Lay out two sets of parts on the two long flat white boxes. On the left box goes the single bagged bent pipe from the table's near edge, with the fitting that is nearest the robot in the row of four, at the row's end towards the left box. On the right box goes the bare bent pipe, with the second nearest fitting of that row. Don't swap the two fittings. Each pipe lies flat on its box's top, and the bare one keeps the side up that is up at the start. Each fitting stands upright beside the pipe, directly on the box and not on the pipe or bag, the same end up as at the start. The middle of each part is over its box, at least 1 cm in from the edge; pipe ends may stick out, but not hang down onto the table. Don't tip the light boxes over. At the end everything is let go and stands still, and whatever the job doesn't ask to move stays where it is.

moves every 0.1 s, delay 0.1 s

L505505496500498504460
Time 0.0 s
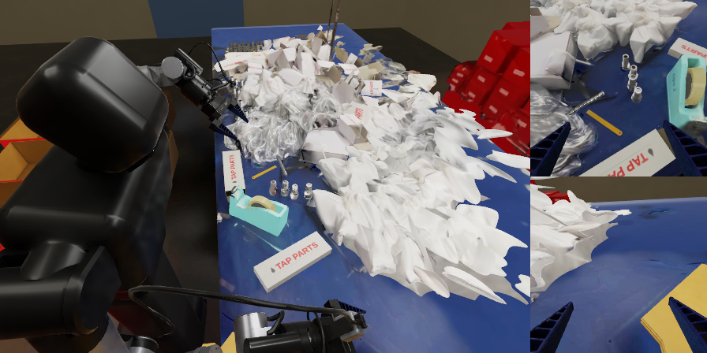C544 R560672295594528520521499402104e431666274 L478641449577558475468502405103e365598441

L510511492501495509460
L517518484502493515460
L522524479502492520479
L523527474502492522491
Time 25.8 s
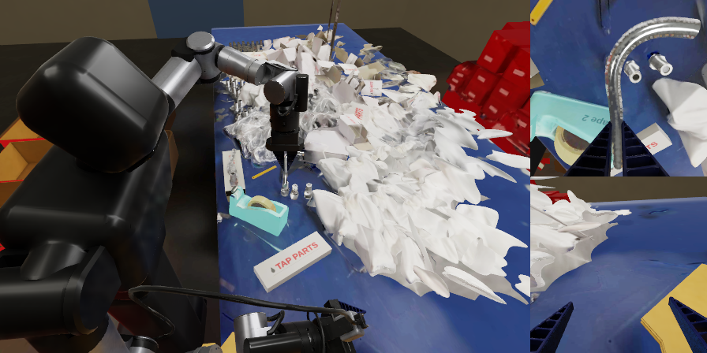C544 R560672295594528520521499402104e431666274 L515661414506599491599493488012e454580452

L496498433500514499490e528493476
L497498433500514498490e528492472
L496498435500514498490
L496498434500514498490
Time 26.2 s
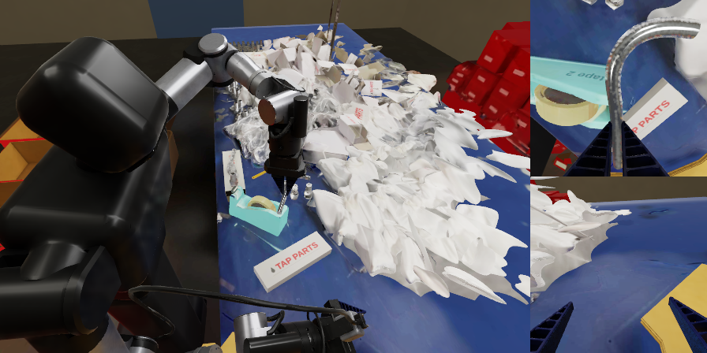C544 R560672295594528520521499402104e431666274 L513661386506599490595491469012e465579442

L497498434500513498490
L497506436500514498490
L498515439499513498490
L498530456499511499490
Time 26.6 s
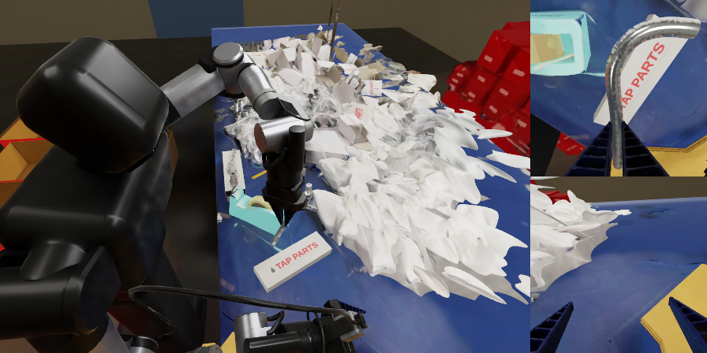C544 R560672295594528520521499402104e431666274 L511663359506599488586489451012e477580427

L499541473500510499490
L499541490501507500490e509516484
L499534496500506500490e505513490
L502522501
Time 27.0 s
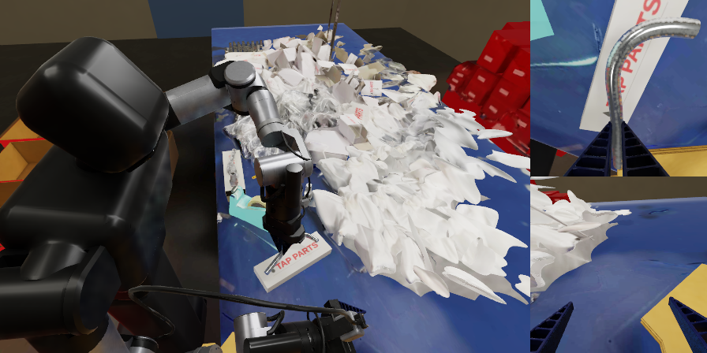C544 R560672295594528520521499402104e431666274 L510678348505599487579488439012e483587417

L500514500
L501505500
L500502500
hold
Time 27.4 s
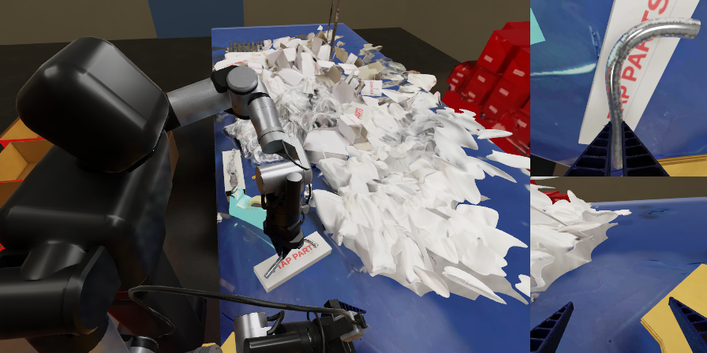C544 R560672295594528520521499402104e431666274 L510683348505599487578488438012e484590416

hold
L502504500
L503509501
L502511501
L501510501
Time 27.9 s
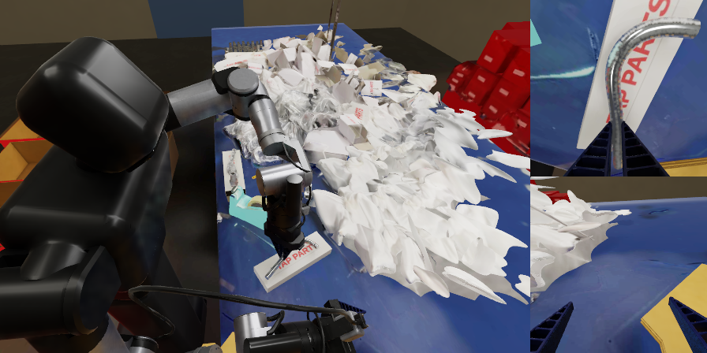C544 R560672295594528520521499402104e431666274 L511685349505599487578488438012e484591416

L500508500
L500506500
L501505500
L501504500
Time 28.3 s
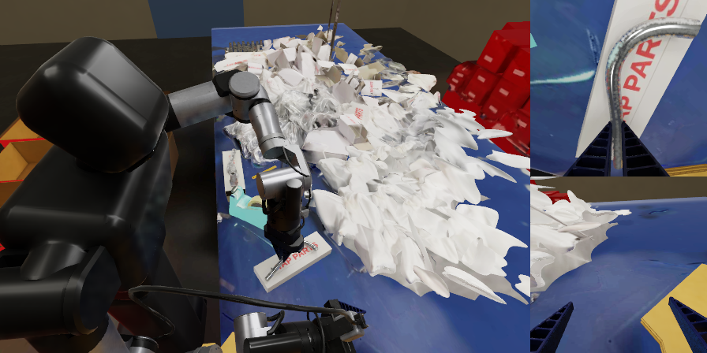C544 R560672295594528520521499402104e431666274 L511688349505599487578488438012e484592415

L500502500
hold
hold
hold
L501500500500501500525
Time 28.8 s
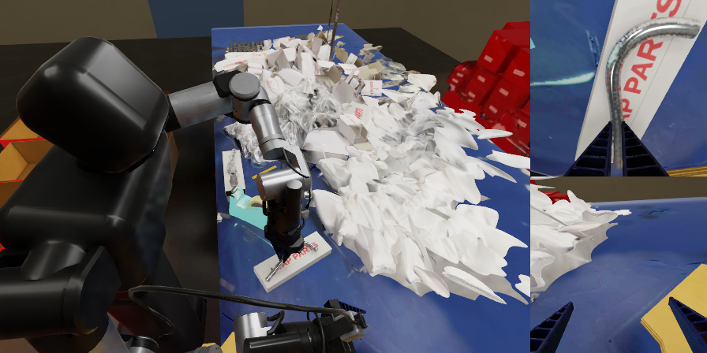C544 R560672295594528520521499402104e431666274 L511689349505599487578488438012e484593415

L500500500500501500525
L500500499500500500518
hold
hold
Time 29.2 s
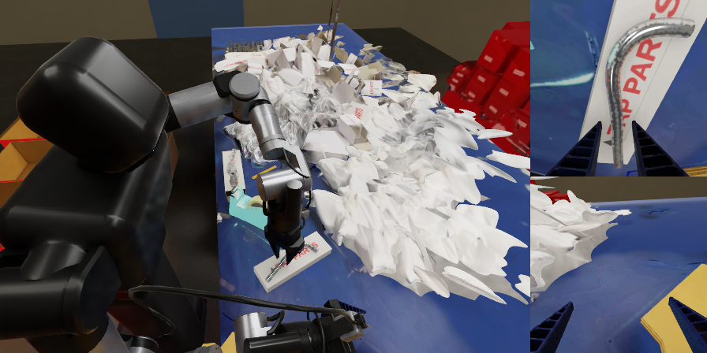C544 R560672295594528520521499402104e431666274 L511689349505599487577488438035e484593415

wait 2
L500490500
L500480500
L502465500501504499500
L501455500502508498500
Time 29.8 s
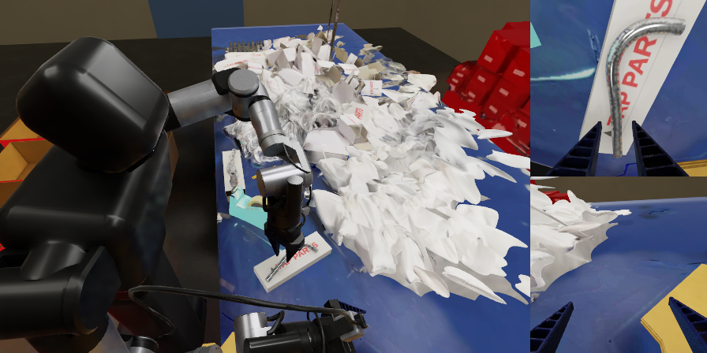C544 R560672295594528520521499402104e431666274 L511684349504599488577489437035e483590416

L503450512503512495513
L503451527504516494513
L505471545505517495506
L505490556505517495500
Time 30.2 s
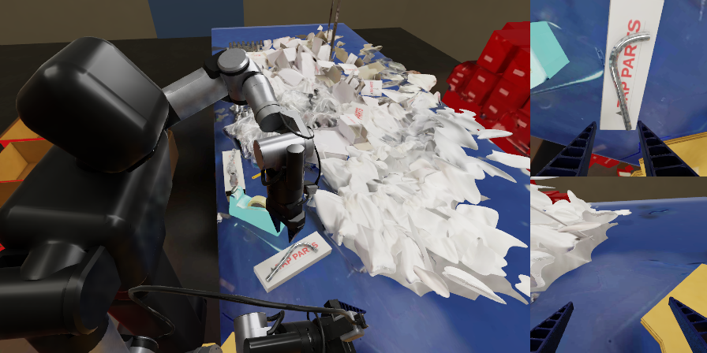C544 R560672295594528520521499402104e431666274 L512665357509599491561488422047e479580422

L503500563505516495500
L502501562505516496500
L503501561505516496500
L503501562505516495500
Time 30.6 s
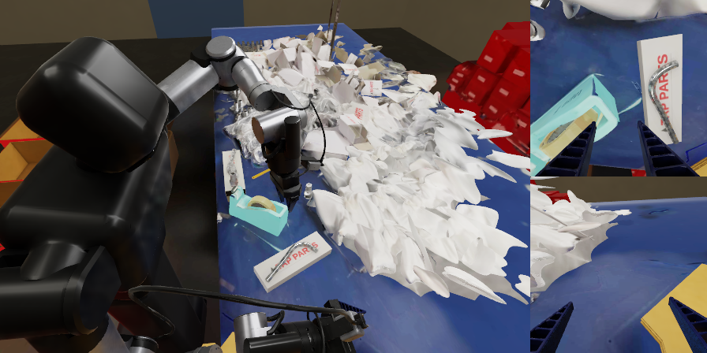C544 R560672295594528520521499402104e431666274 L514663383515599496538490408048e469578438

L503503562505516495500
L503505561505516496500
L502511554505514496500
L502516548504513496500
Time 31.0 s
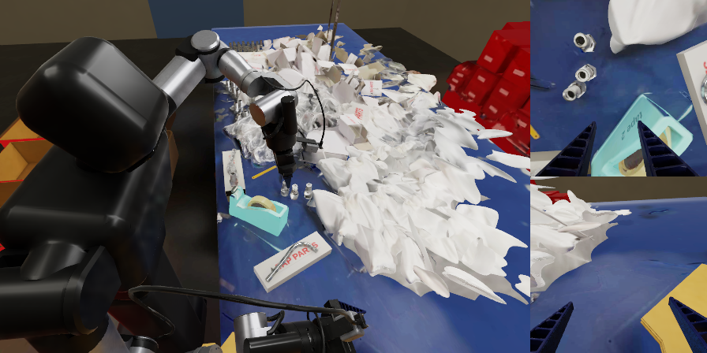C544 R560672295594528520521499402104e431666274 L516665409522598499513496401048e456579450

L500520535503511498500
L501521527503507498500
L500516516502504499500
L499511510501502500500
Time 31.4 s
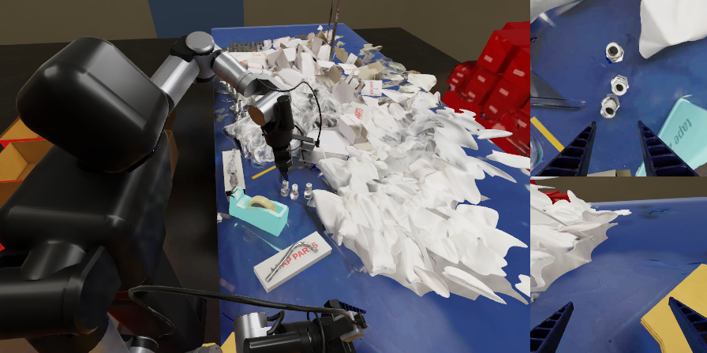C544 R560672295594528520521499402104e431666274 L517672422526597500498500400048e450581455

L500505504
L499502503
hold
hold
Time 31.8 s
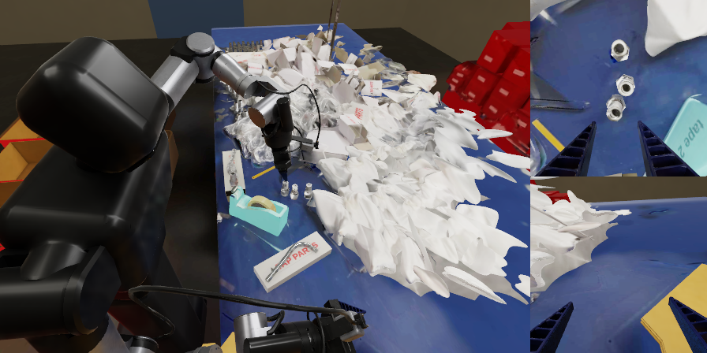C544 R560672295594528520521499402104e431666274 L517674424526597500497501400048e450582455

hold
L500510501
L500519501
L498525500
L499525500
L499522500
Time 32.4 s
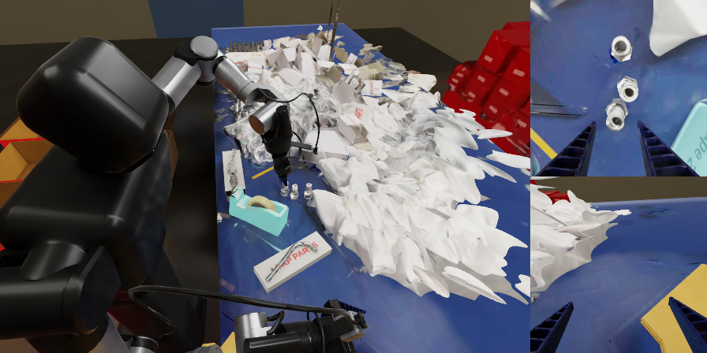C544 R560672295594528520521499402104e431666274 L517682424526596500497501400048e451584455

L499519500
L499513500
L499509500
L500505500500500500461
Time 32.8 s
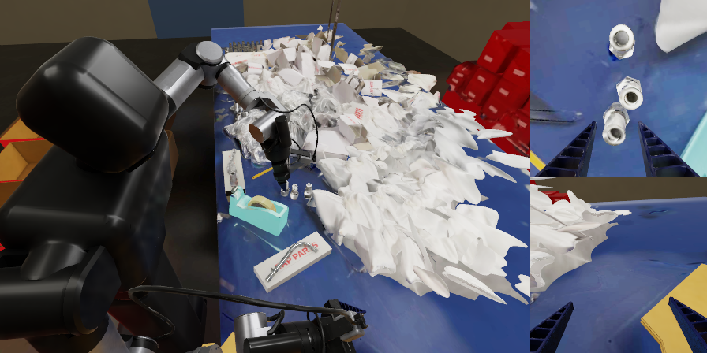C544 R560672295594528520521499402104e431666274 L517688424526597500497501400048e453587454

L499502500500500500461
L500500500499500500476
L500500499499500500492
L500500500500499500491
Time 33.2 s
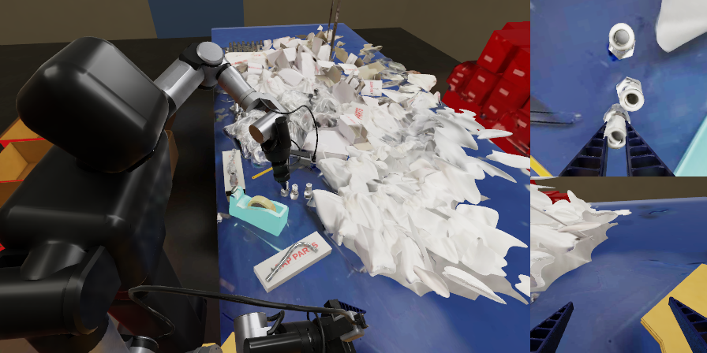C544 R560672295594528520521499402104e431666274 L517689424526597499496500400019e454587454

L500500500500499500491
hold
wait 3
L499490499
L499481499
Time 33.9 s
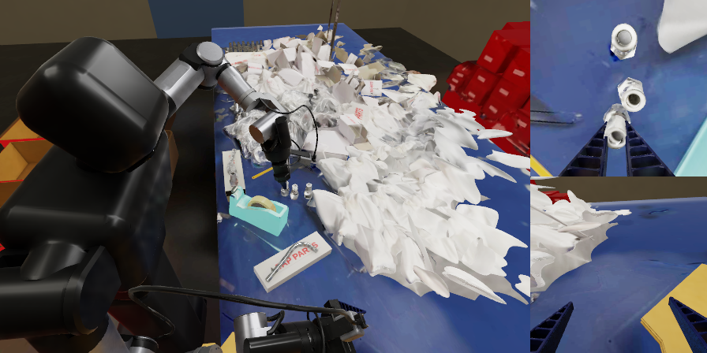C544 R560672295594528520521499402104e431666274 L517689424526597500498500400019e453586455

L503464499500502499490
L503454499
L507444492500503499490
L508441484500504499490
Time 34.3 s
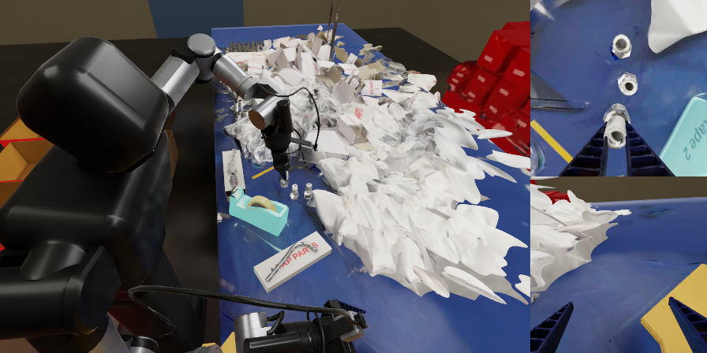C544 R560672295594528520521499402104e431666274 L516674424525597499496500400019e450581455

L517452467500504498490
L522466454500503498490
L523482444500504499490
L524492443500504499490
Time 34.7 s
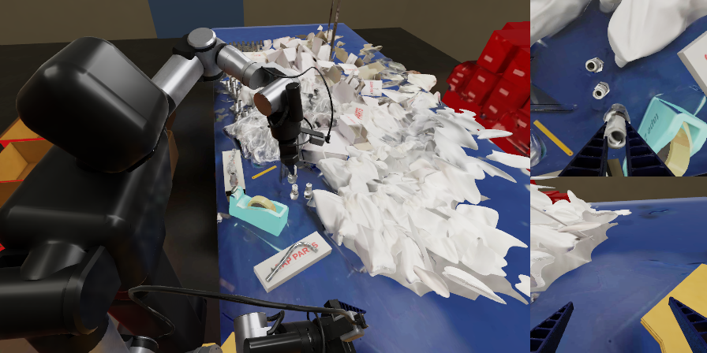C544 R560672295594528520521499402104e431666274 L521658412525597498491501400019e455577450

L523498442500504500490
L524497442500504499490
L524502443500503499490
L524508445500503499490
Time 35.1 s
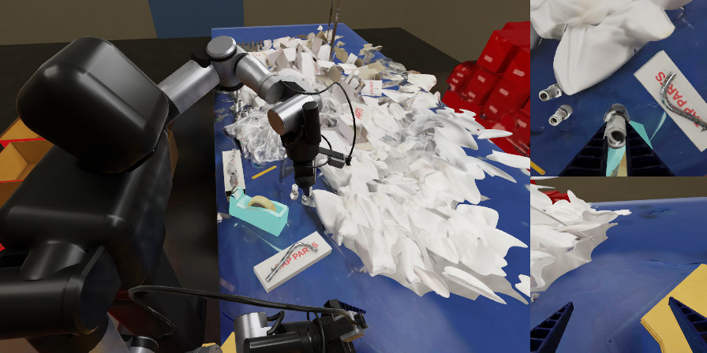C544 R560672295594528520521499402104e431666274 L532657384525597497485501401019e472578433

L519521458500503499490
L514531470500502499490
L507535486500501501490
L503531494
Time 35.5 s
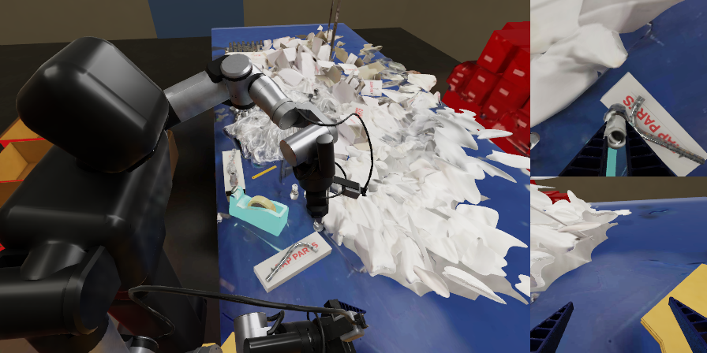C544 R560672295594528520521499402104e431666274 L538667367526597495480500402019e481584419

L502522500
L500514500
L501506500
hold
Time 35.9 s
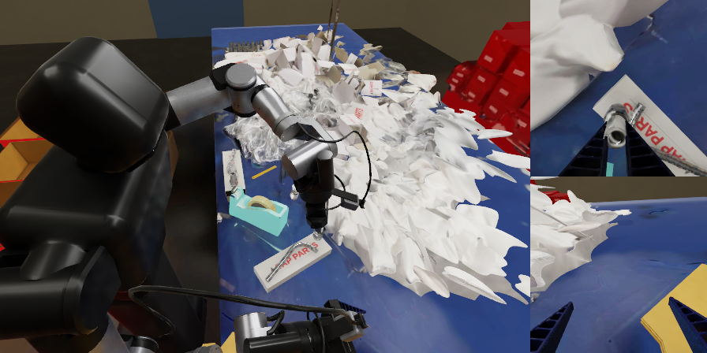C544 R560672295594528520521499402104e431666274 L539675366525597495480500402019e483588417

hold
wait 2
L500504501
L500509501
L499511500
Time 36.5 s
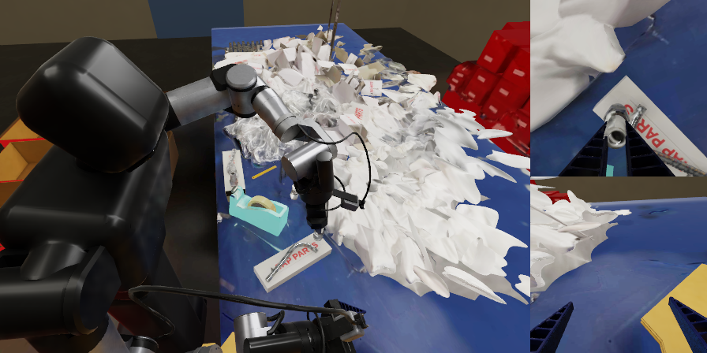C544 R560672295594528520521499402104e431666274 L539676367526597495480500402019e483589417

L499510499
L499508500
L499507501
L500505500
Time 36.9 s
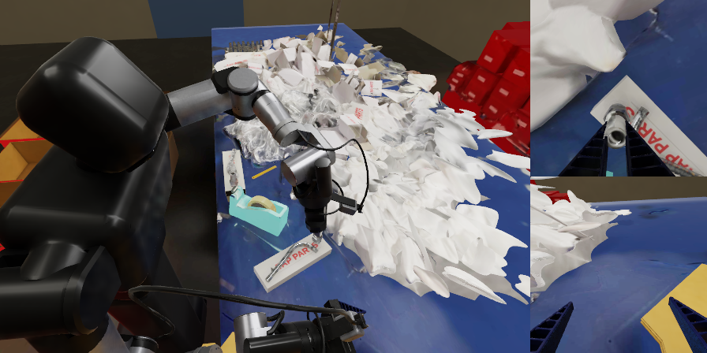C544 R560672295594528520521499402104e431666274 L539680367525597495480500402019e484591417

L500504500
L500502500
hold
hold
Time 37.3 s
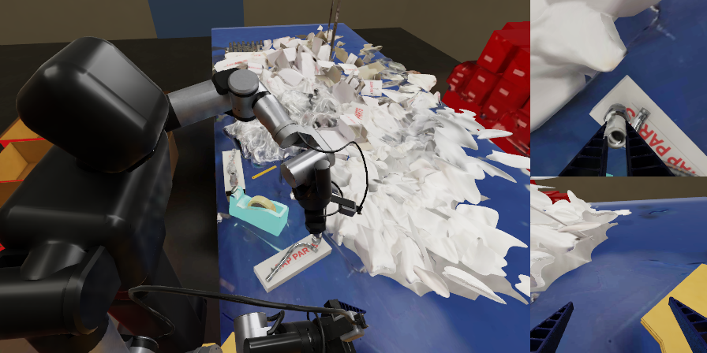C544 R560672295594528520521499402104e431666274 L539682367525597495480500402019e484591416

hold
L500500500500501500530
L500500500500501500530
L500500500500500500521
hold
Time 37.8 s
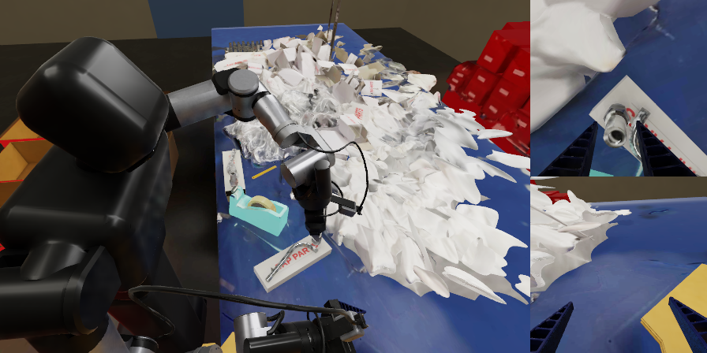C544 R560672295594528520521499402104e431666274 L539682367525597495480500402046e484591416

hold
hold
L500491500
L500482500
L501467499
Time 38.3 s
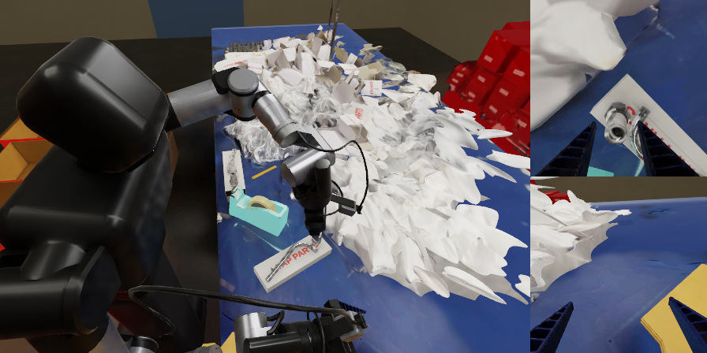C544 R560672295594528520521499402104e431666274 L539680367525597495480500402048e483590417

L500459499
L502460499
L501466499
L501475500
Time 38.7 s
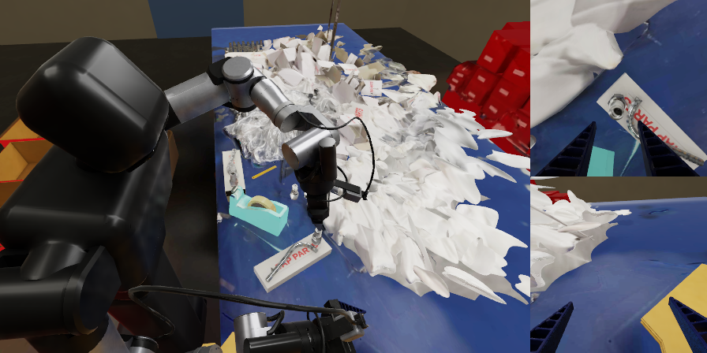C544 R560672295594528520521499402104e431666274 L539665367525597495480500402048e482584418

L501482500
L500491500
L501496500
hold
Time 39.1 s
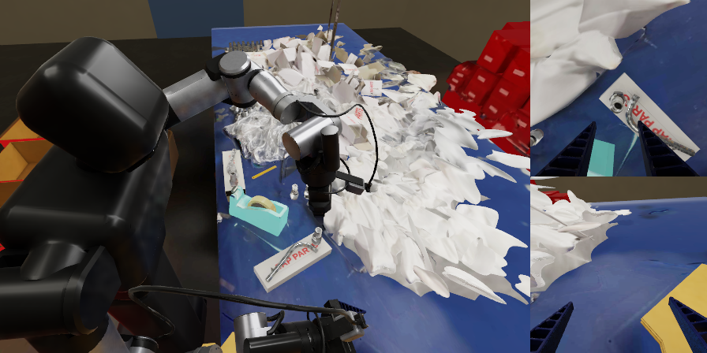C544 R560672295594528520521499402104e431666274 L539659367525597495480500402048e481581418

hold
hold
hold
hold
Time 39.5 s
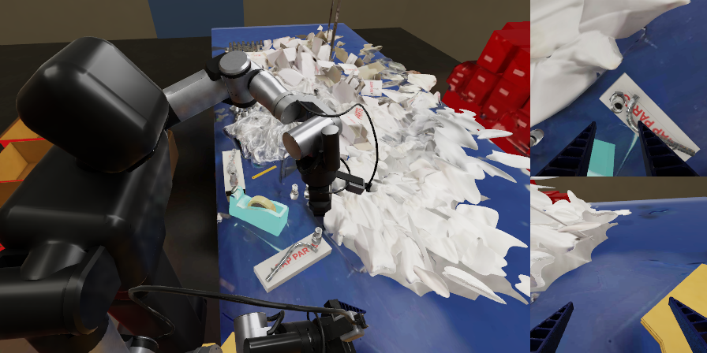C544 R560672295594528520521499402104e431666274 L539659367525597495480500402048e481581418

hold
hold
hold
hold
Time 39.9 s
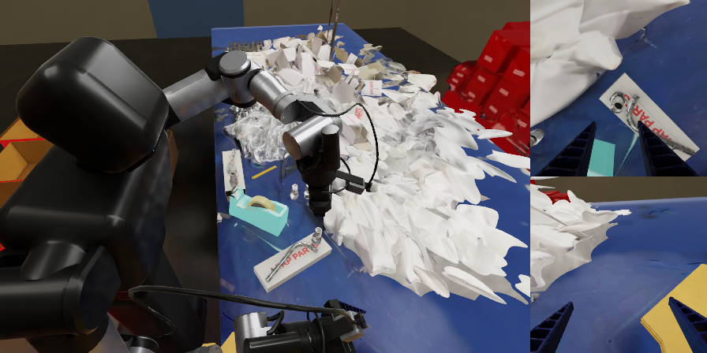C544 R560672295594528520521499402104e431666274 L539659367525597495480500402048e481581418

hold
hold
hold
hold
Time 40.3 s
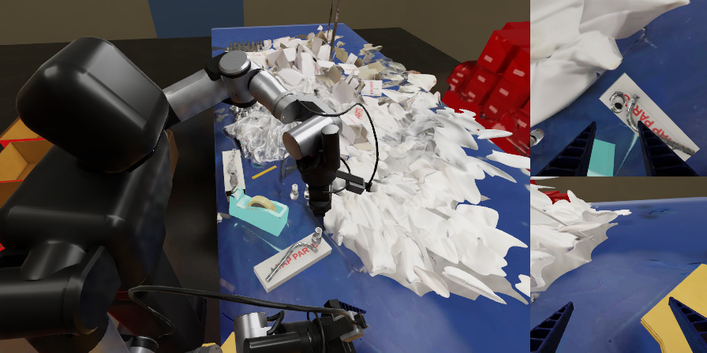C544 R560672295594528520521499402104e431666274 L539659367525597495480500402048e481581418

done
